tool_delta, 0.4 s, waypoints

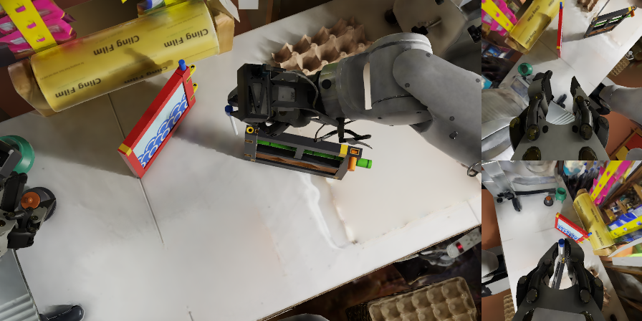R -7 718 309, -85 53 7, -3 -17 99, 11. L -269 667 160, 29 76 57, 89 1 -46, 32. Camera 1063, 0 95 30, 100 0 0

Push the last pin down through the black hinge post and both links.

R498525475494502516489 L500500500500500500501
